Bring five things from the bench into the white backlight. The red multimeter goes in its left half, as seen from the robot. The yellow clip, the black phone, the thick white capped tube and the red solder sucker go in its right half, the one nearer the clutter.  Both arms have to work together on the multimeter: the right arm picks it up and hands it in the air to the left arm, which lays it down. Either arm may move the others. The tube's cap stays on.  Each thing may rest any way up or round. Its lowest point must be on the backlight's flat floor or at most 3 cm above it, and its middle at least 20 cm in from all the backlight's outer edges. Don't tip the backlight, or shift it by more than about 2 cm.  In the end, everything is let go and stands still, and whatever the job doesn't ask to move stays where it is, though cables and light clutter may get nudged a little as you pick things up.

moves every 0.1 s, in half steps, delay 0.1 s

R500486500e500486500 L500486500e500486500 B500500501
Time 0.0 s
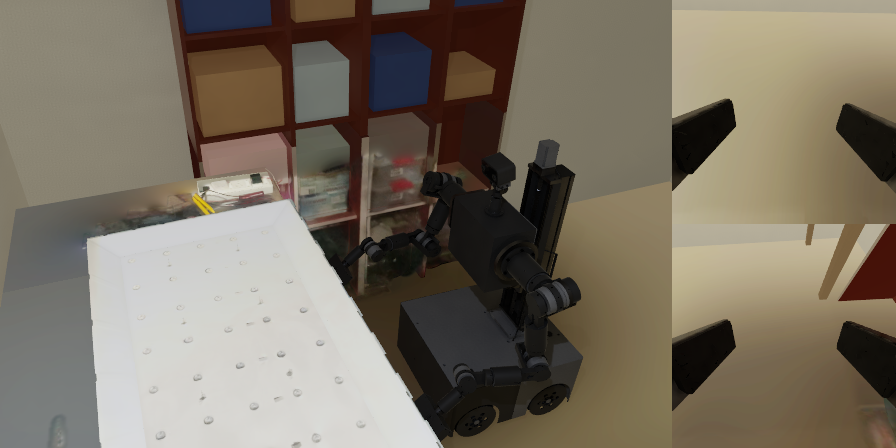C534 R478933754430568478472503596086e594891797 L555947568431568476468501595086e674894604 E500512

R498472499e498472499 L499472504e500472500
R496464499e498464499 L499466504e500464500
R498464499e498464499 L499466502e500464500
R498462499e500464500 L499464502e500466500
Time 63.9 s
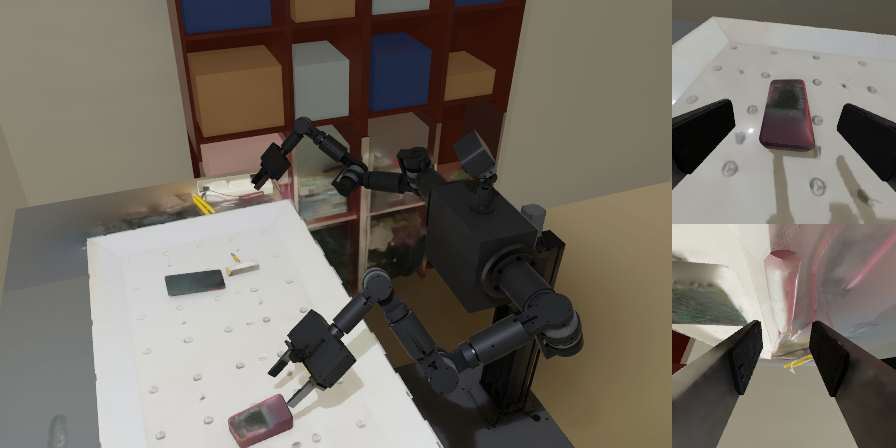C534 R419797753435573478532499405038e518772737 L467757468431562462452500588087e558762482 E483540

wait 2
R498506498
R494512496500498498500
R490520498502498496500
R486524496502498496500
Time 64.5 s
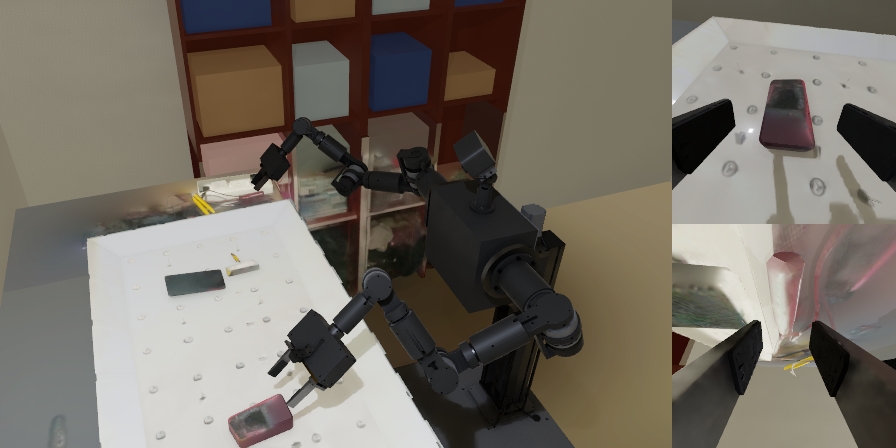C534 R418798753436573478532500405038e518772737 L467757468431562462452500588087e558762482 E483540

R486526496
R486524496e500492502
R488522496e504494504
R492522498
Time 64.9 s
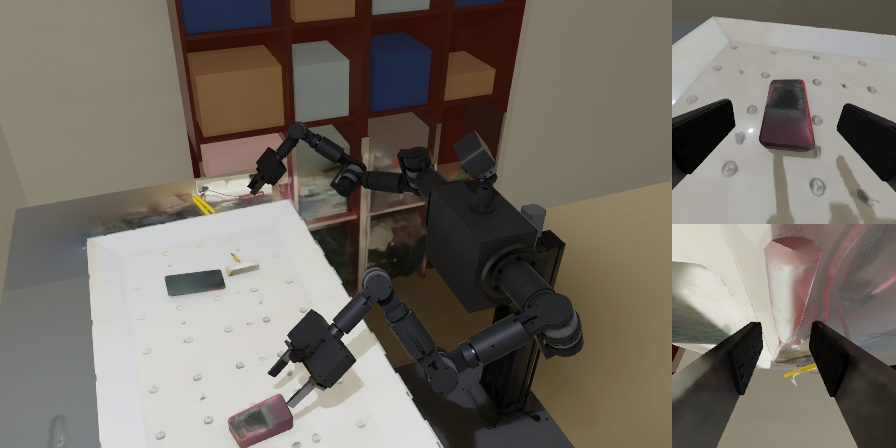C534 R415802752436574478533501406038e517771736 L467757468431562462452500588087e558762482 E483540

R500500500500500500500 B500500500
R500500500500500500500
R506508502
R506498502
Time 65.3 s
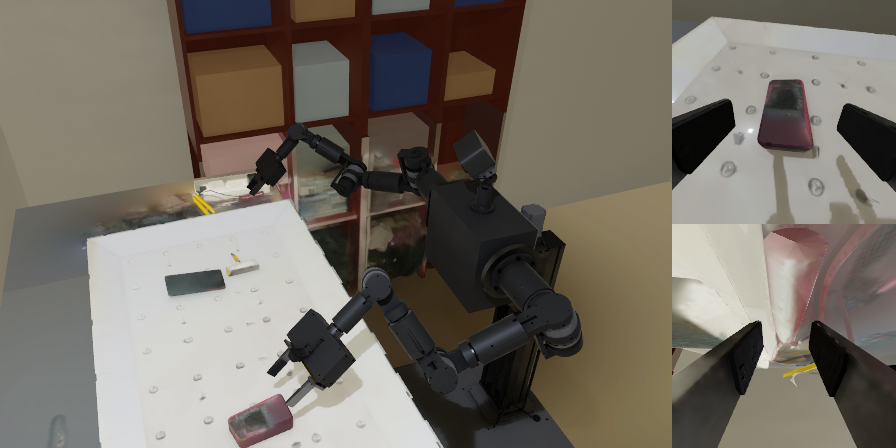C534 R414803752436573478534501406037e517771736 L466757468431562462452500588087e558762482 E483540

hold
hold
hold
R500502498500500500495
R500502494500500500495
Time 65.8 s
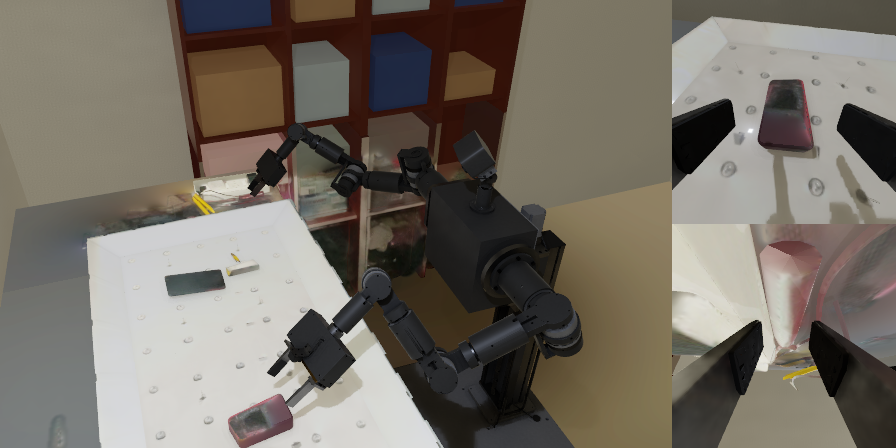C534 R415804752437574478534501406036e517771736 L466757468431562462452500588087e558762482 E483540

R498506494
R498510494
R498508492
R498510494
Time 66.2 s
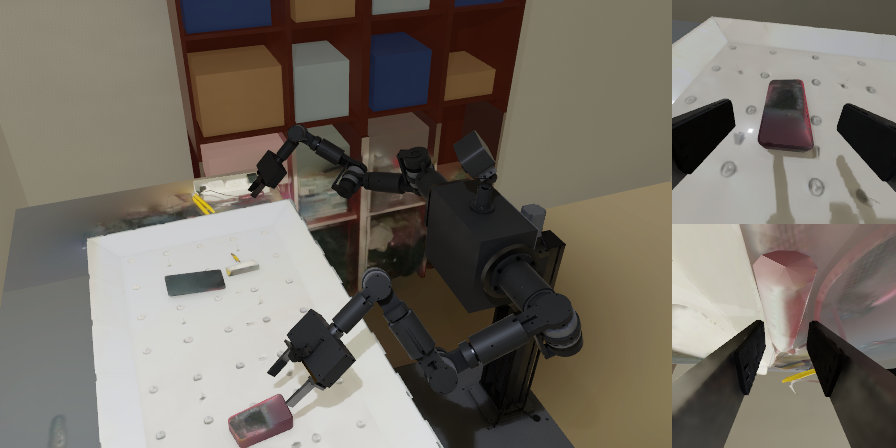C534 R415805751437574478533501406033e518772736 L466757468431562462452500588087e558762482 E483540

R498508496e510500508
R498506496e510498510
R500504498500500500495
R500502500500500500495
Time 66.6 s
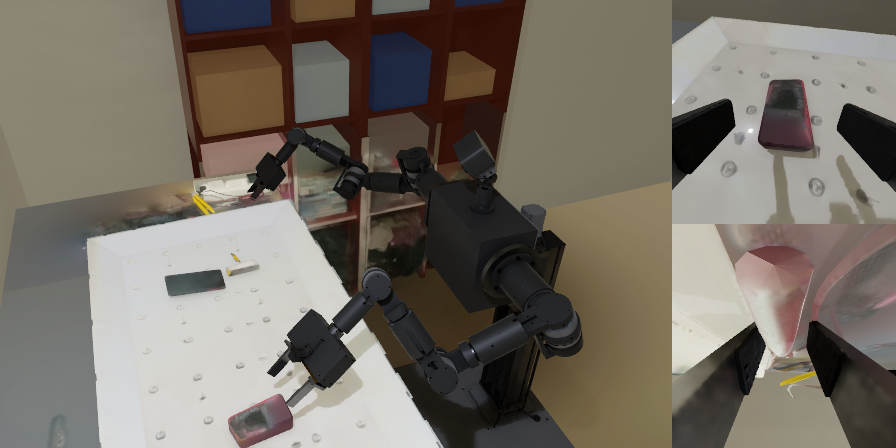C534 R414807750437574478534500406032e519772737 L467757468431562462452500588087e558762482 E483540

R500500500500500500490
R500500500500500500490
R500500500500500500490
R500500500500500500495
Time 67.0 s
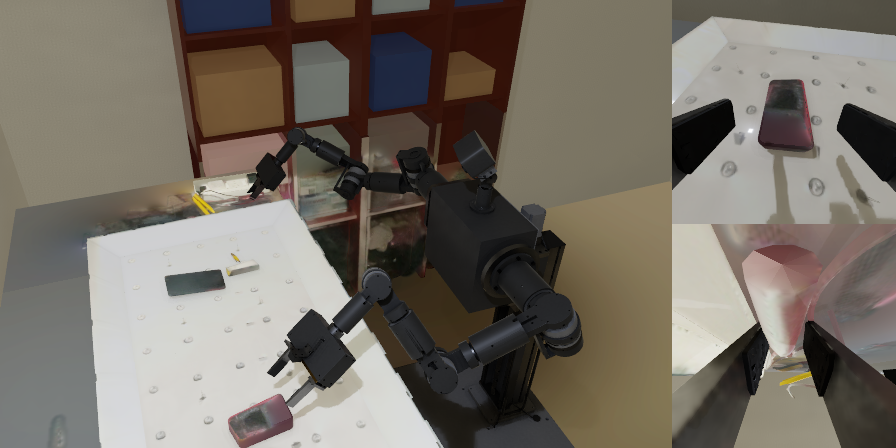C534 R414807750437574478534500406027e519773737 L467757468431562462452500588087e558762482 E483540

R500500500500500500495
R500500500500500500495
R500500500500500500505
hold
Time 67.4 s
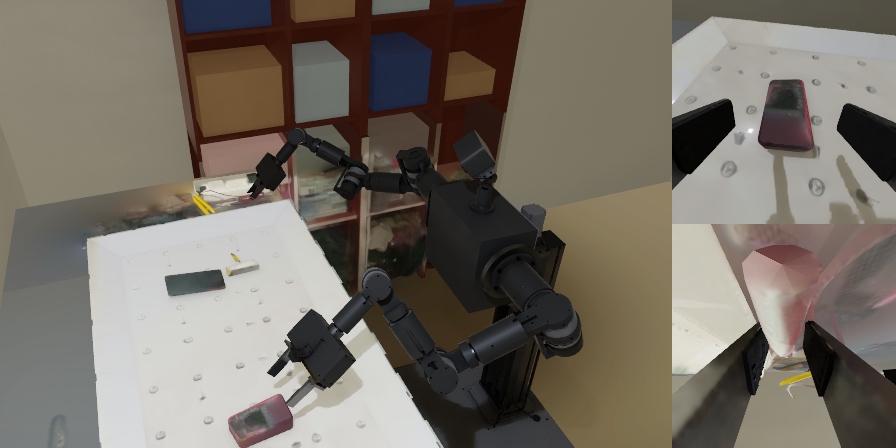C534 R414807750437574478534500406027e519773737 L467757468431562462452500588087e558762482 E483540

hold
R504488500
R506478500
R510466500
R512454498
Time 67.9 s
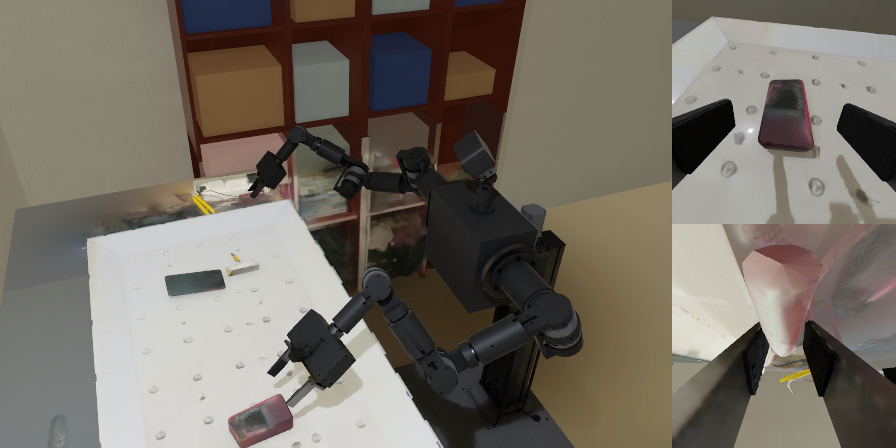C534 R415804750437574478533500406027e519772737 L467757468431562462452500588087e558762482 E483540

R514440486504496504500
R516430474506492508500
R517430452508486512500
R517430434510480516500
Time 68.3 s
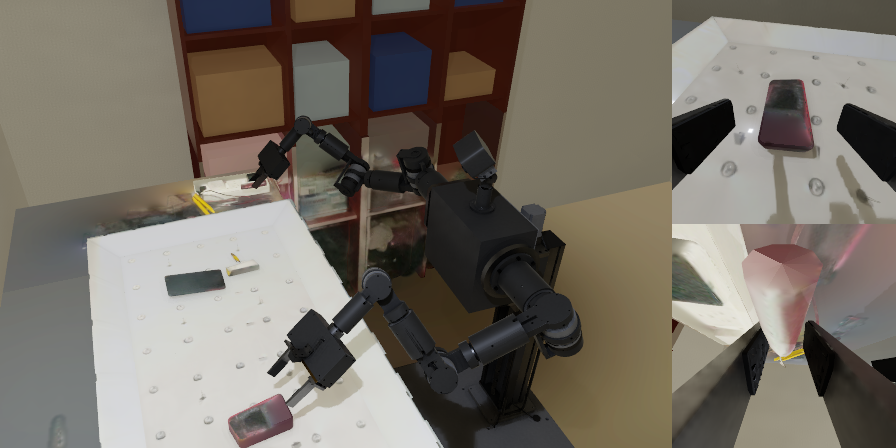C534 R418790745434572478538505407027e520771739 L467757468431562462452500588087e558762482 E483540

R515436418512478518500e518512510
R514442406514476518500e514512506
R514452402514476518500
R512454398512478520500
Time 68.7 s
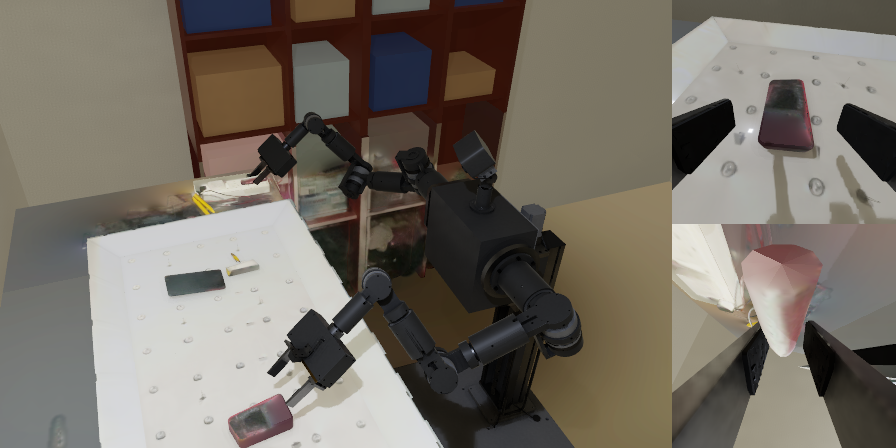C534 R422776728429565472551520416027e523774740 L467757468431562462452500588087e558762482 E483540

R512458394512478518500
R510462392512478518500
R510466390508482518500
R512468390506484516500
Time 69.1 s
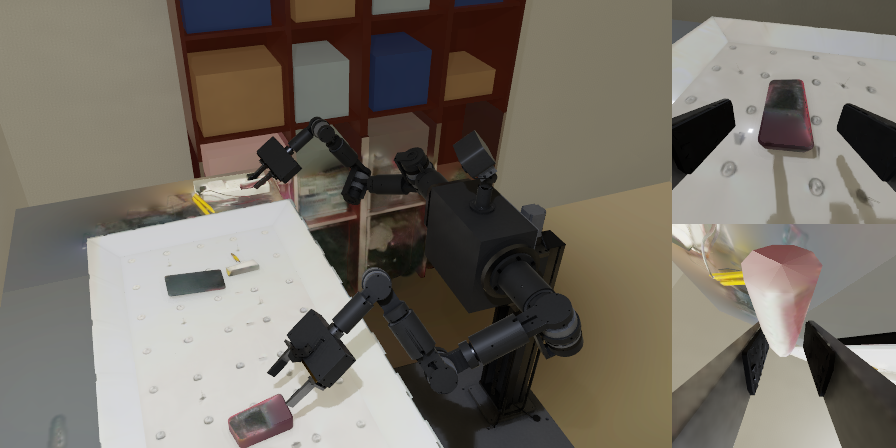C534 R424767704425557465560534428027e521777736 L467757468431562462452500588087e558762482 E483540

R512472390504486514500
R512474388502488512500
R514480386498490510500
R514484386496492508500
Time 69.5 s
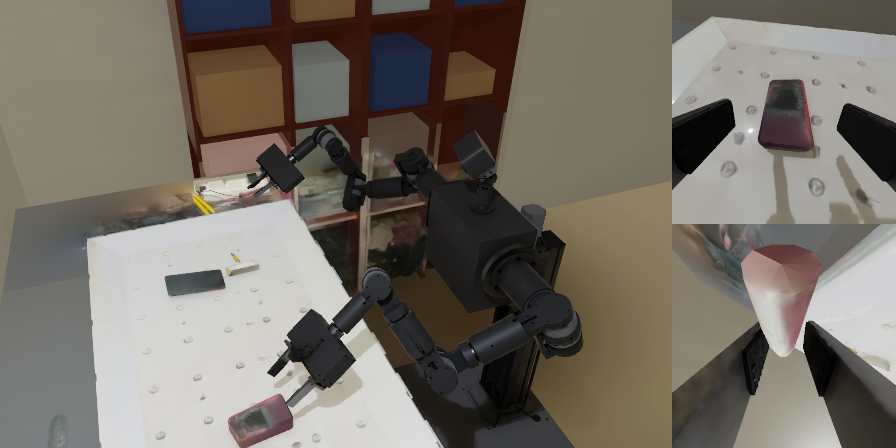C534 R427762680424550459563542434027e517780729 L467757468431562462452500588087e558762482 E483540

R514488386494494504500e467514433
R514488386490498500500e465514423
R514492384486500498500
R514494384486500496500
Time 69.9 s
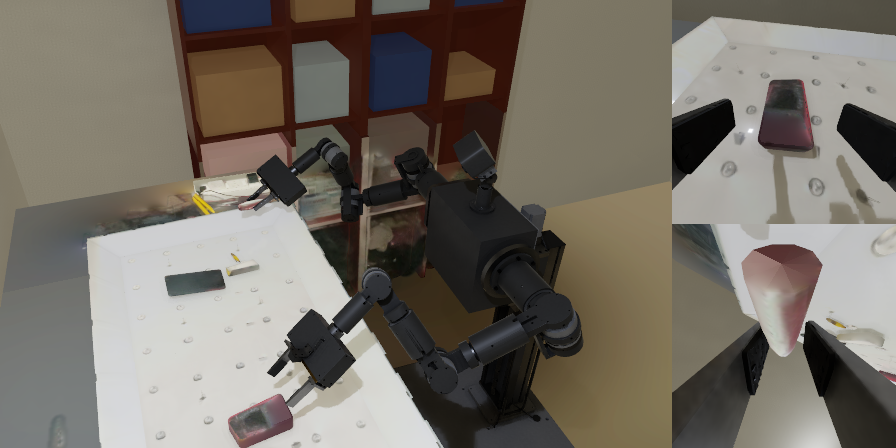C534 R429759655424546454564538433027e511782715 L467757468431562462452500588087e558762482 E483540

R514496386484502494500
R516496384484504492500e482508402
R516502384484506490500e486506390
R516504382482508486500
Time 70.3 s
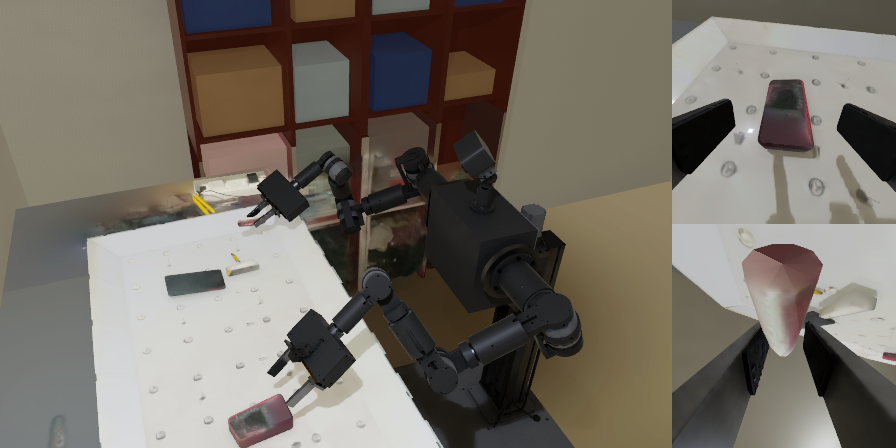C534 R432758630425544450563526427027e506783697 L467757468431562462452500588087e558762482 E483540

R514510384484508484500
R512512386486508484500
R508522392490508480500e512490392
R506532394494508480500e518486394
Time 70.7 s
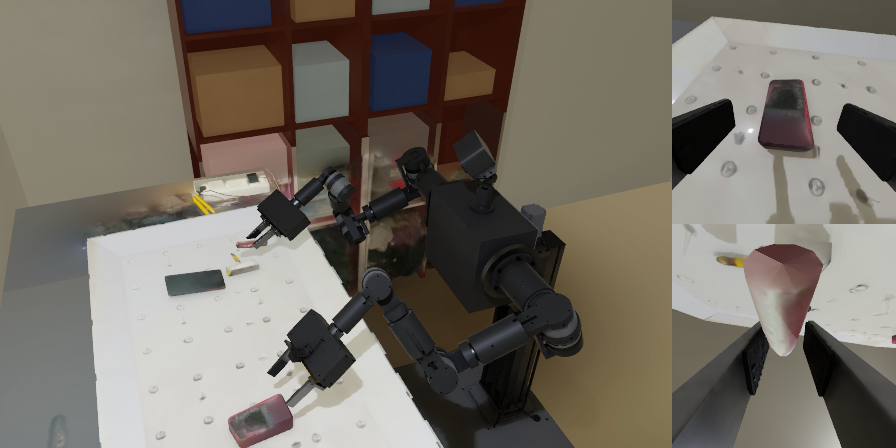C534 R435762606427548451560509420027e505782677 L467757468431562462452500588087e558762482 E483540

R503538410498508482500
R497544430502506484500
R495540452502504488500
R495534470502502492500
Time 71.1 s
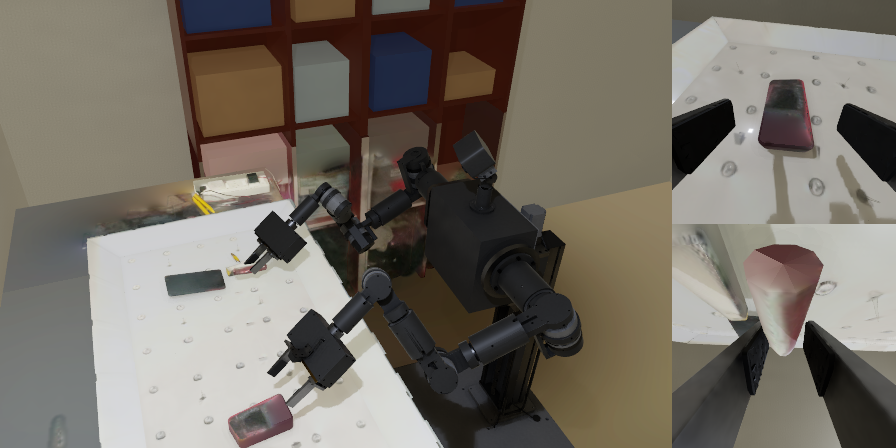C534 R435771588432557454556501417027e508779662 L467757468431562462452500588087e558762482 E483540

R494524484
R496514494
R498506498
Re494498510
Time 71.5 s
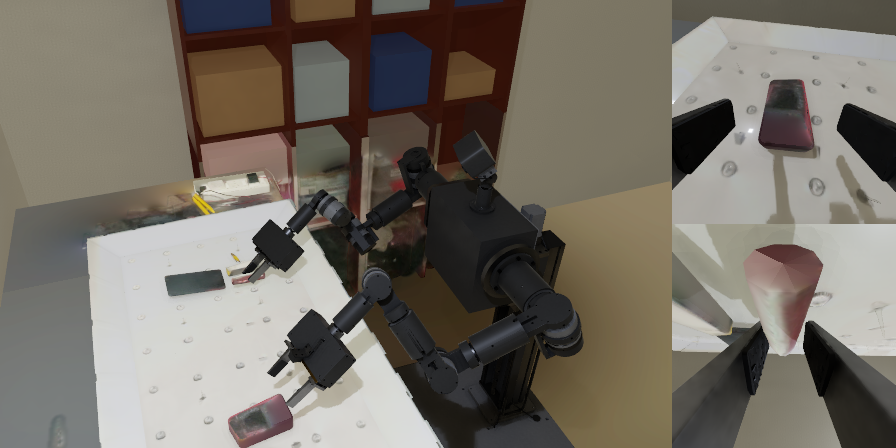C534 R433775585433559455556500417027e509778660 L467757468431562462452500588087e558762482 E483540

Re494496510
hold
hold
R500500500500500500515
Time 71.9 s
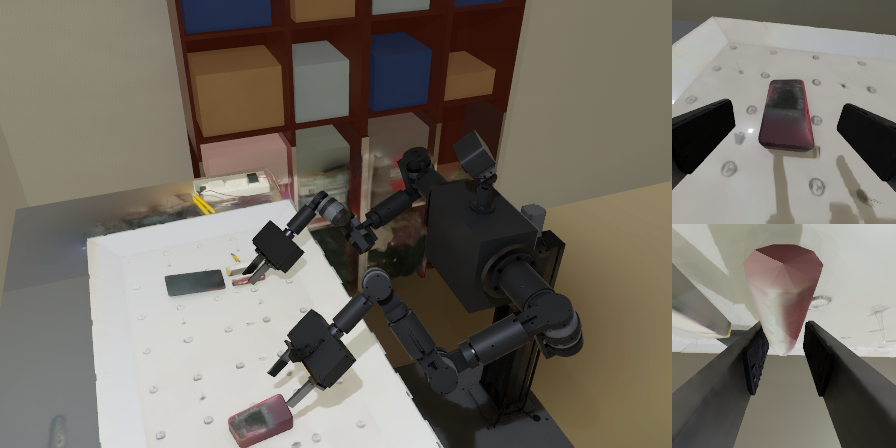C534 R434776585433560455556500417027e508778661 L467757468431562462452500588087e558762482 E483540

R500500500500500500515
R500500500500500500505
hold
hold
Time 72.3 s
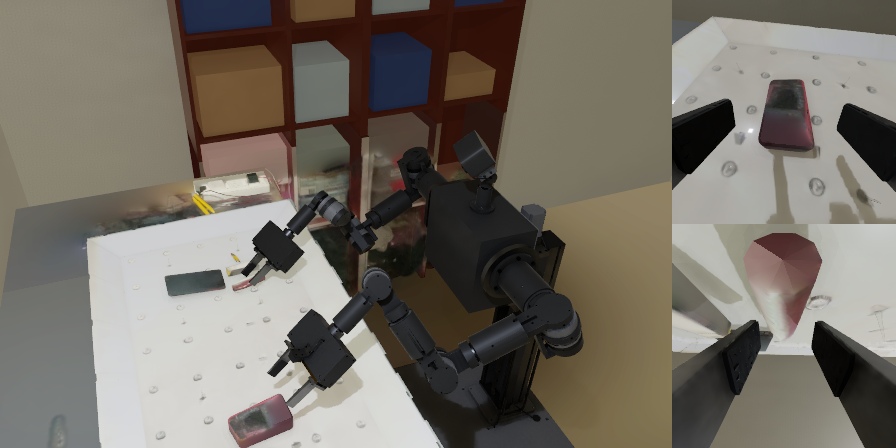C534 R433776585433560455556500417042e508778661 L467757468431562462452500588087e558762482 E483540

hold
R508486502498500502500
R514474504496500504500
R526462512496500508500
R538452519494500510500
R546448525492500512500
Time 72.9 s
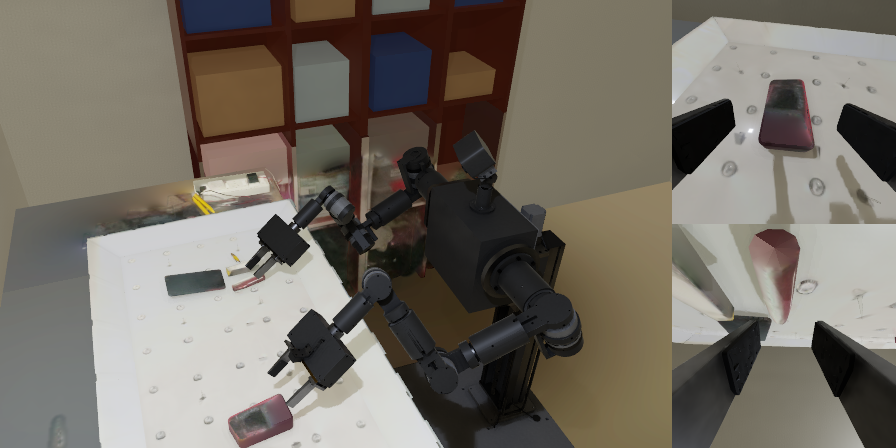C534 R438768586431555453556500417042e508779661 L467757468431562462452500588087e558762482 E483540

R549446529492500512500
R542460527494500508500
R532470523496500508500
R516486512
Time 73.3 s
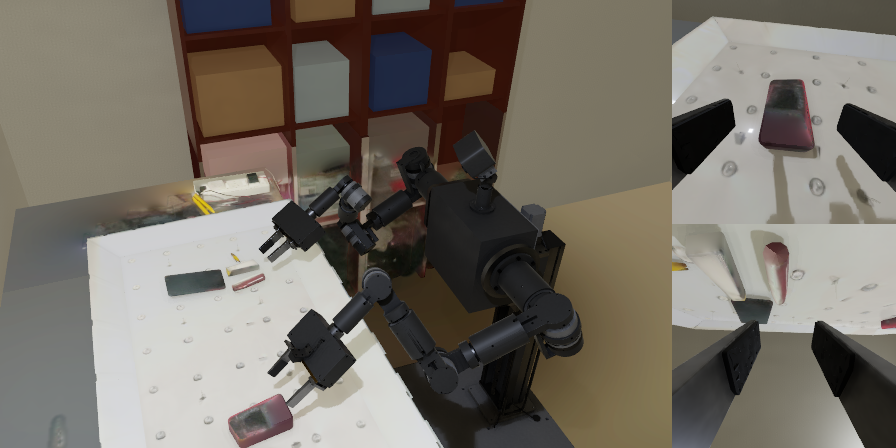C534 R448758592427547450556499417042e509781663 L467757468431562462452500588087e558762482 E483540

R504498502
hold
hold
hold
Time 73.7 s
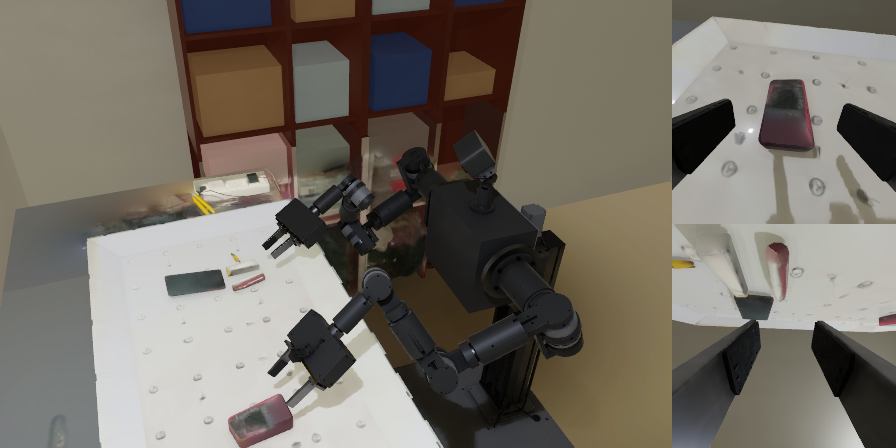C534 R449757593426545450556500417042e509782663 L467757468431562462452500588087e558762482 E483540

hold
hold
hold
hold
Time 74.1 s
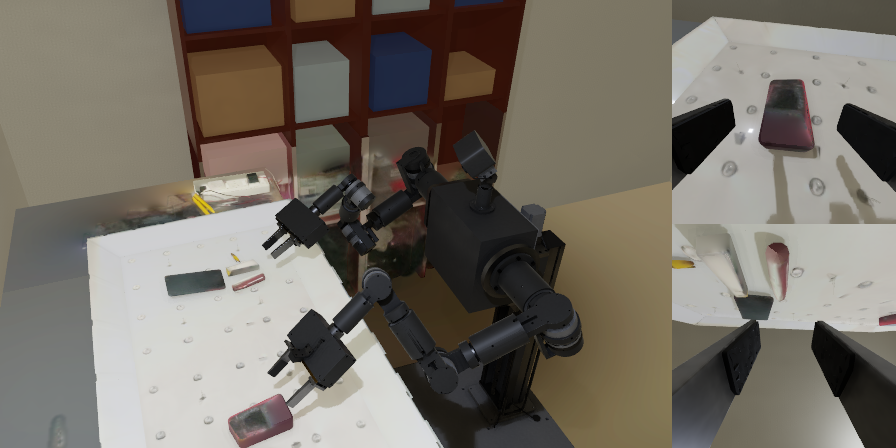C534 R449757593426545450556500417042e509782663 L467757468431562462452500588087e558762482 E483540

hold
hold
hold
hold
